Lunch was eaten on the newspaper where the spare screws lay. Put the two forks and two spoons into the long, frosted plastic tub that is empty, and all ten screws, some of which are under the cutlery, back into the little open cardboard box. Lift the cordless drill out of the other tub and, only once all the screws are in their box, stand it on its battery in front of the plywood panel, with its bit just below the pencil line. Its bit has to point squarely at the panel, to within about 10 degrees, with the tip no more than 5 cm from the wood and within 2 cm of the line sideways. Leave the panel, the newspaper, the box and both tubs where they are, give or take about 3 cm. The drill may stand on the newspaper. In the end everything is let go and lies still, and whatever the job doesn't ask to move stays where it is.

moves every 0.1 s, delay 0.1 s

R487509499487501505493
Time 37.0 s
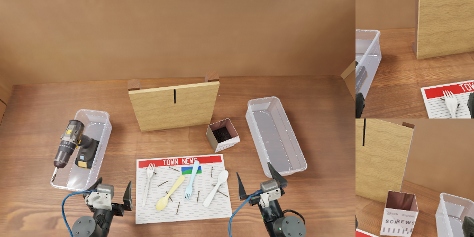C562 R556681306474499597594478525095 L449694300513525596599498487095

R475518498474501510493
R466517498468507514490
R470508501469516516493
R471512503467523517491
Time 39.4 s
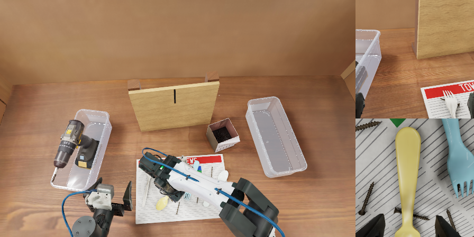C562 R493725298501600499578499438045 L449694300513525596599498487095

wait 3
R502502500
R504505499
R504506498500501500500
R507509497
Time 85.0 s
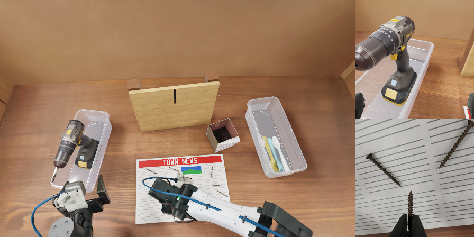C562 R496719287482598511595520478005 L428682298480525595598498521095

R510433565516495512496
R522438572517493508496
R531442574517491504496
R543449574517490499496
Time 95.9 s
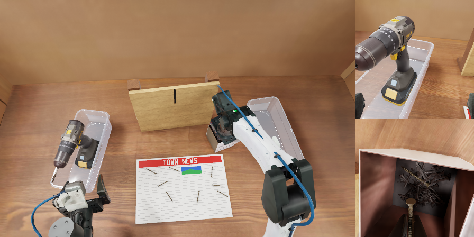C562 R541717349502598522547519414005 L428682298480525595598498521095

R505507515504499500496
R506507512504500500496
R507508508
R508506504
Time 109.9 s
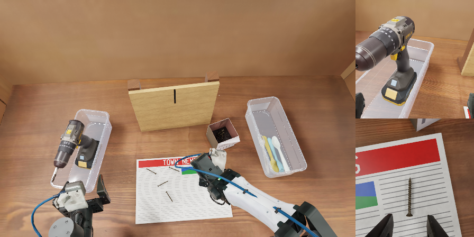C562 R532724313508590542599498485030 L428682298480525595598498521095

hold
R502506500506501499500
R503512500511502499500
R506515500510503498500
R507515502507503498500
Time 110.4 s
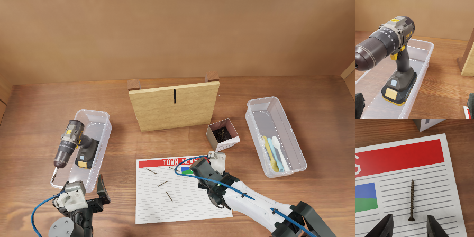C562 R531727313507586550599499486030 L428682298480525595598498521095

R506514505504503498500
R505516503501503498500
R504515501
R503513501
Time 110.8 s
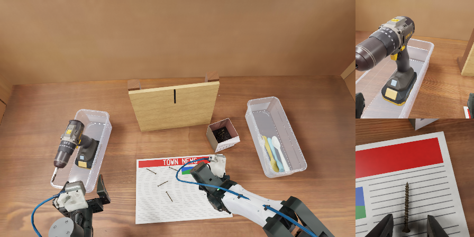C562 R532732314509584553599499485030 L428682298480525595598498521095

R502513500
R503517498
R504517495496501499469
R506517491495501499469
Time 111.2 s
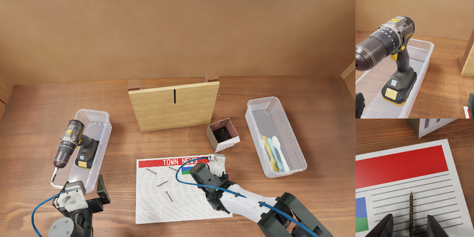C562 R531732317508581558599501484009 L428682298480525595598498521095

R507516489494501498491
R508517488493501498500
R509517488493501498500
R509516488493501498500
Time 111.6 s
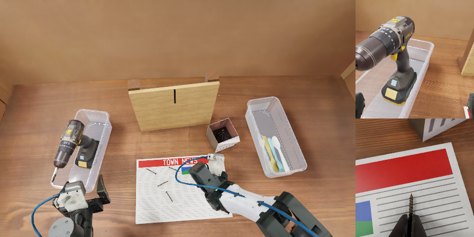C562 R530732317508581558599502484005 L428682298480525595598498521095

R509517488493501498496
R509517488493501498496
R509517488493501498496
R509517488493501498496
R509517488493501498496
R508517488493501498496
R508517488493501498496
R509517488493501498496
R502488497501501505496
R495460505509501511496
R491436511516500517496
R486421518521501521496
R492431526512501515496
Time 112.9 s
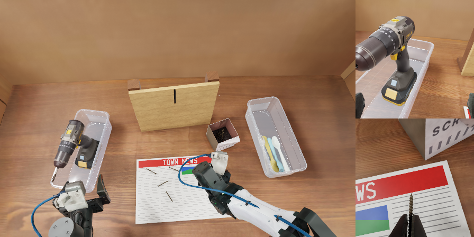C562 R529715319498572570598517485005 L428682298480525595598498521095

R497441535503501509496
R505449557493502505496
R509453571487501503496
R519475572480500502496
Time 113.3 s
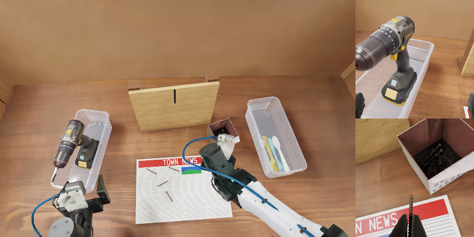C562 R533701333502577564596516478005 L428682298480525595598498521095

R524489568477498504496
R523509552477498505496
R517521541480497506496
R505530522485497506496
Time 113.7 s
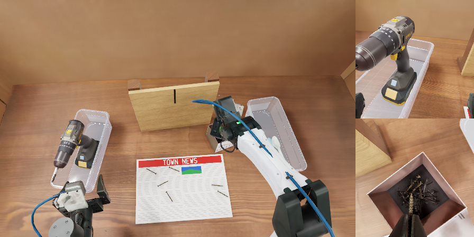C562 R543704350506592538596506471005 L428682298480525595598498521095

R498532513489497505496
R495525507494498504496
R496518510498499504496
R497512511501500504496
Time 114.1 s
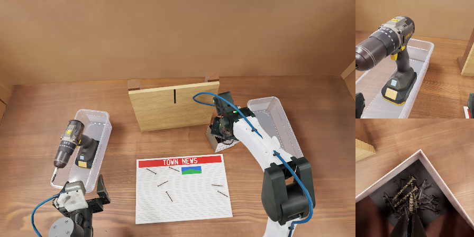C562 R543715351505596529596503473005 L428682298480525595598498521095

R498513509501500504496
R499512505499500504496
R501511501498500503496
R501508500498501503496
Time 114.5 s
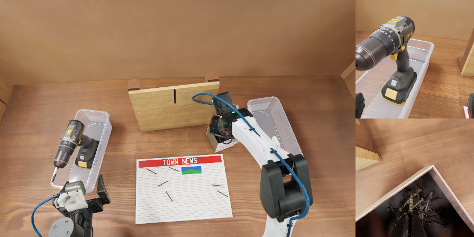C562 R542717354504595531596505473005 L428682298480525595598498521095

R501506500498501503496
R501506501498501503496
R501506501498501503496
R502505501498501503496
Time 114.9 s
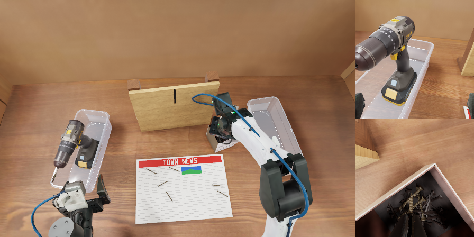C562 R542718353503595530596505473005 L428682298480525595598498521095

R501502501
hold
R499498502
R499498502
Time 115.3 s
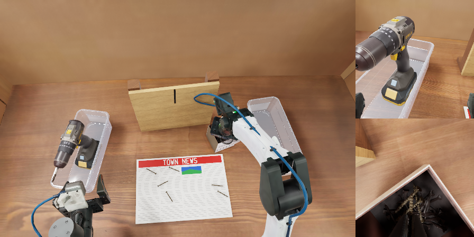C562 R543719353502596529596507473005 L428682298480525595598498521095

R500498502
R500497502
R500497502
R500497502
R500497502
R500497502
R500497502
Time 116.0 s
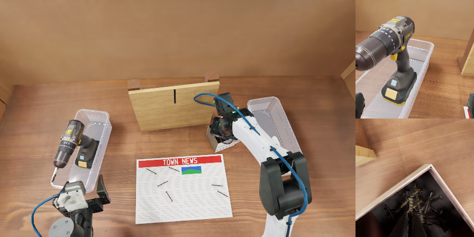C562 R542719353501596529596507473005 L428682298480525595598498521095

R500498501
hold
hold
hold
R500500500501500500514
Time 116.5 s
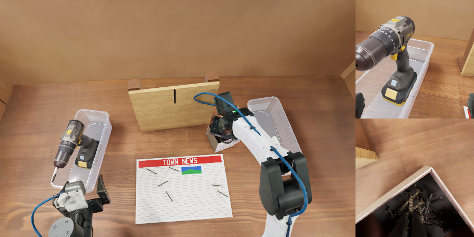C562 R542718354501596529596507473005 L428682298480525595598498521095

R500499500501500500510
R500468503508500502506
R499436505516500504500
R497415504522499505500
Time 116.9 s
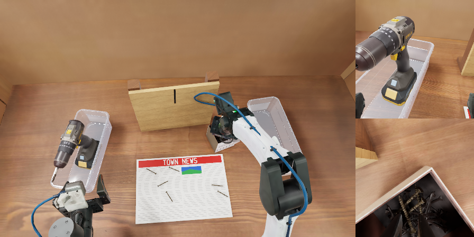C562 R542715354500595532596509473014 L428682298480525595598498521095

R496406500524499506500
R486429491517496505500
R476455484510492503500
R461481477502487501500
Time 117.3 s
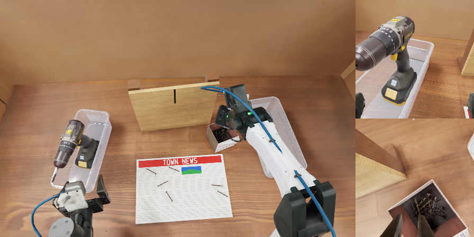C562 R541690355495586552595520477014 L428682298480525595598498521095

R449494470499483499500
R441503463496479498504
R439508457494478497500
R439516449492476496505
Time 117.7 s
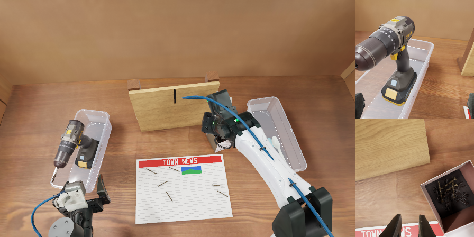C562 R524690345487588545598517495018 L428682298480525595598498521095

R439523444490475495500
R444532438488474493500
R448540434486473491500
R455548432485474489505
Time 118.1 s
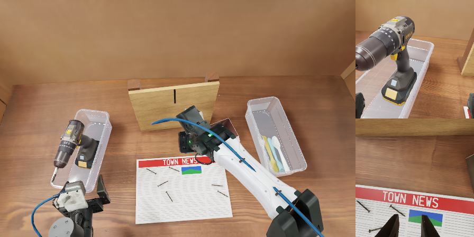C562 R504695328480593533597513520020 L428682298480525595598498521095

R461551431484475487505
R471550434485477486505
R478548438486479486500
R488546446488482487500
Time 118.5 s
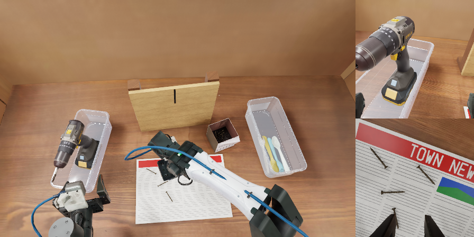C562 R491709308487598514590506542027 L428682298480525595598498521095

R494544451489485487500
R501541462490489488500
R505538471491492489500
R508527480493495491500
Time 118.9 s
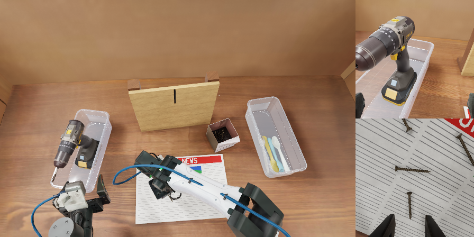C562 R488720298496600504585502552027 L428682298480525595598498521095

R508518484495496494500
R505510487497497496500
R504508488498497497500
R504508488498497497500
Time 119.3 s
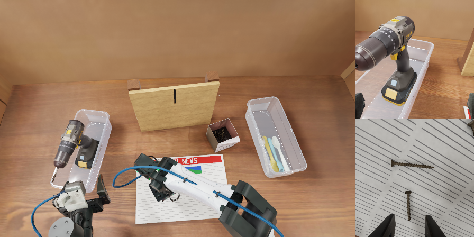C562 R489722297499600502585500552027 L428682298480525595598498521095

R504508488498497497500
R504507490498497497500
R503505495
R502503497
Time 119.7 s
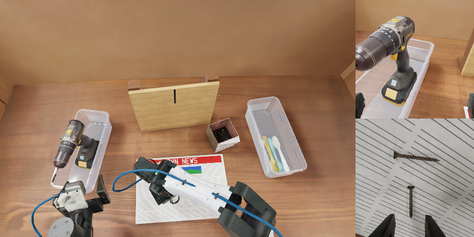C562 R490724295500600501584499555027 L428682298480525595598498521095

R502502498
R501501499
hold
hold
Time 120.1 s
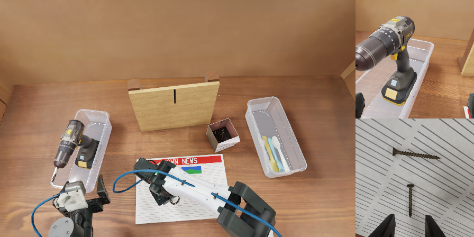C562 R490724294502600500583499555027 L428682298480525595598498521095

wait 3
R504513497
R508527493
R508527493
R504518496
R499512501
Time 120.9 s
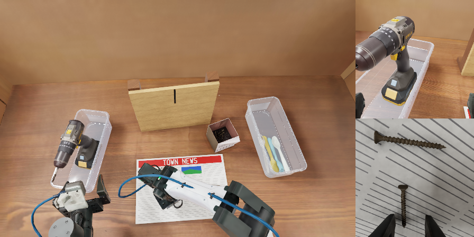C562 R494732292503600499583498555027 L428682298480525595598498521095

R497511502
R498515501
R498519501
R499519501500501501473
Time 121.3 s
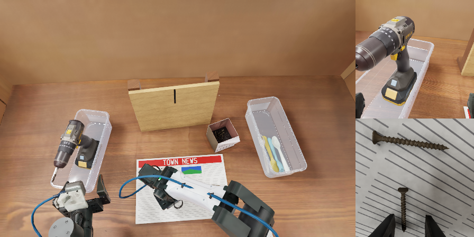C562 R493732292502600500583499556027 L428682298480525595598498521095

R501519500500501500473
R507518502501501496492
R509518503501502496500
R509518503501502496500
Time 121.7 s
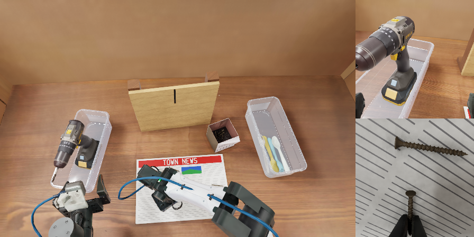C562 R490732291498600498583503556005 L428682298480525595598498521095

R510518503501502496500
R510518503501502496496
R510518503501502496496
R510518503501502495496
R510518503501502495496
R510518504501502496496
R510518504501502495496
R510518503501502495496
R509518503501502495496
R504499508504502501496
R498479512508502506496
R497461521512500510496
R495443531515497514496
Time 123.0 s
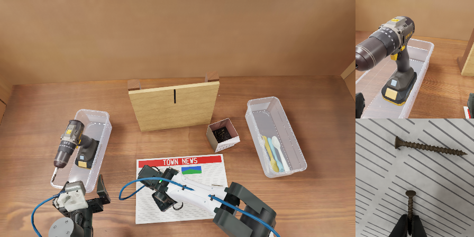C562 R491731291496600500582504557005 L428682298480525595598498521095

R501432547519491515496
R511432561522486512496
R524438574525480506496
R532439581527475501496
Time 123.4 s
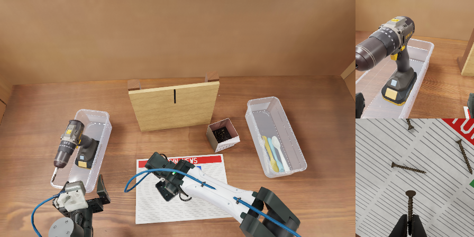C562 R494716304483598513575504566005 L428682298480525595598498521095

R544442584528470495496
R554445584529467490496
R563452578527466484496
R569457573525465480496
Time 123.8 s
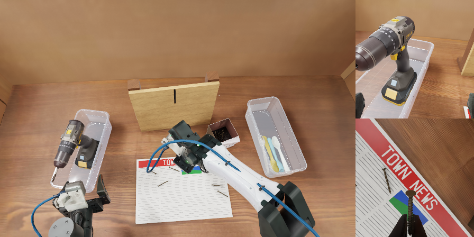C562 R510706329484595528554485583005 L428682298480525595598498521095

R570466565520466478496
R571477558515468477496
R562499546507472478496
R554519536500476478496
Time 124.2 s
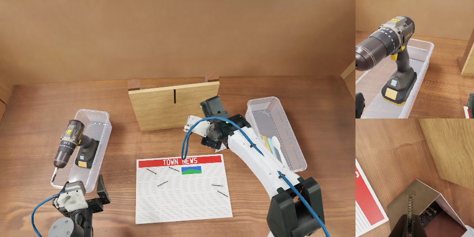C562 R532702347492593537524466591005 L428682298480525595598498521095

R537530523496482483496
R525530516495487488496
R514520514499493494496
R512525512499498495496
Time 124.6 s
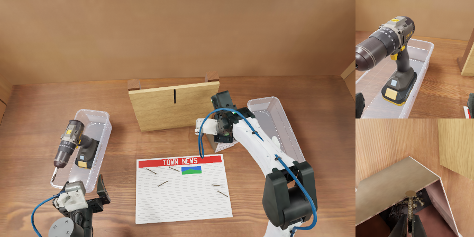C562 R539710351498595531503470595005 L428682298480525595598498521095

R513531510498501496496
R513535505497502496496
R514535502495503496496
R516534496493503495496
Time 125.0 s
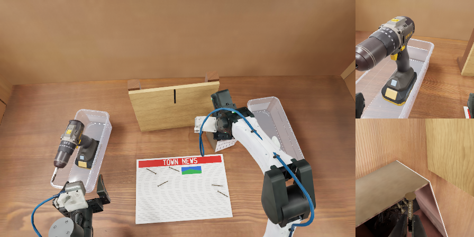C562 R537710355496593536501464593005 L428682298480525595598498521095

R517534493492503495496
R517534493492503495496
R517534492492503495496
R517534492491503495496
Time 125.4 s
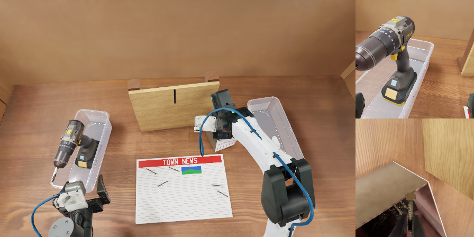C562 R537710355496593536501464593005 L428682298480525595598498521095

R517534492491503495496
R517533492492504495496
R517533492492504495514
R517533492491504495510
R515507496498503497506
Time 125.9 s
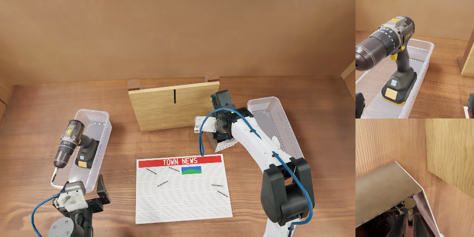C562 R539717354499595531501469595016 L428682298480525595598498521095

R510463505509503501500
R503444505514502504500
R499430507517502505500
R484439504513504508500
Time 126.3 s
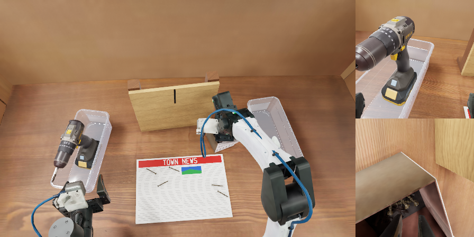C562 R540708354498593537502463593015 L428682298480525595598498521095

R471454501508506509500
R447469499502509512500
R433476498498512514500
R421490492493516515500
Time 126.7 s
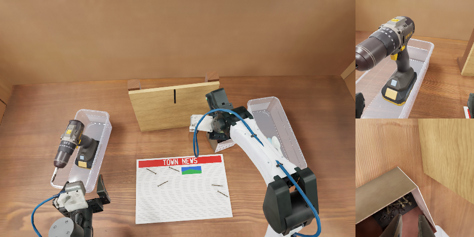C562 R527700351494593537507463593015 L428682298480525595598498521095

R417504484488518514500
R415510474486521512506
R414511469486522511506
R420513463487524508506
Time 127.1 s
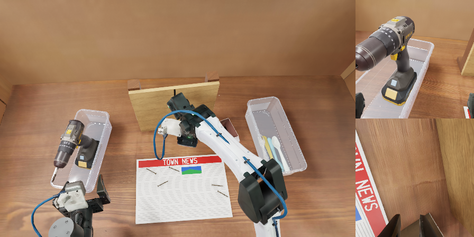C562 R500707340492598520520482596020 L428682298480525595598498521095

R425516459487524506500
R439518460489523503500
R448520462490522501500
R464519472492519500505
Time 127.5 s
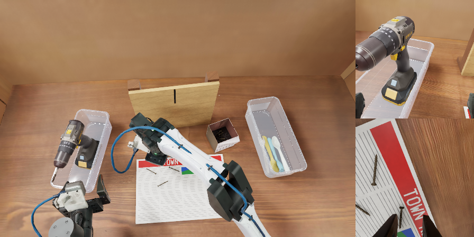C562 R479716323497600506535495594023 L428682298480525595598498521095

R474519481495516499505
R486516493497512499500
R493514500498508499500
R495506504500506501500
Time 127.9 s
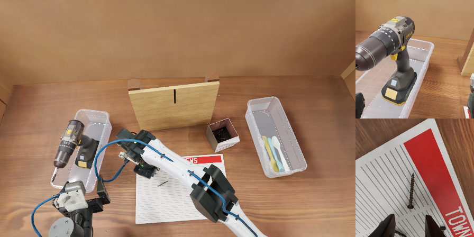C562 R474725316503600499544499590027 L428682298480525595598498521095

R494498505501504502500
R494493506502503503500
R494493506502503504500
R494493506502503503500
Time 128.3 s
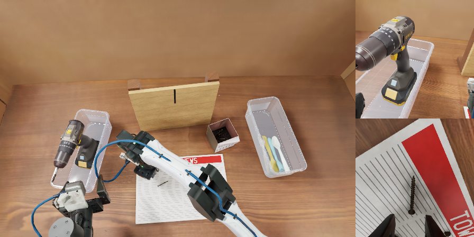C562 R475726316504600498545500589027 L428682298480525595598498521095

R495493505501503503500
R494493506501502503500
R496496504
R499499502
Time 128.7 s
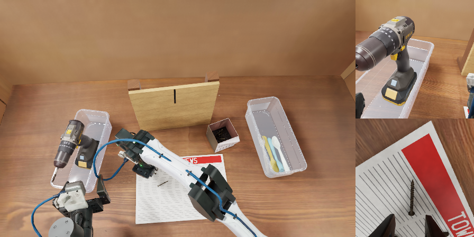C562 R472724318501600500546500589027 L428682298480525595598498521095

R502502501
R501502500
hold
hold
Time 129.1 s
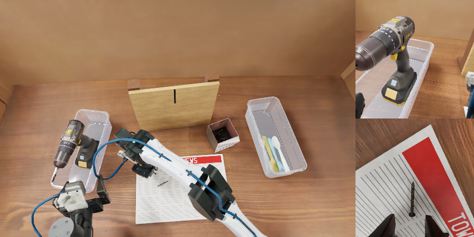C562 R472725317501600499547500588027 L428682298480525595598498521095

hold
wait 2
R509513496
R517526492
R519526489
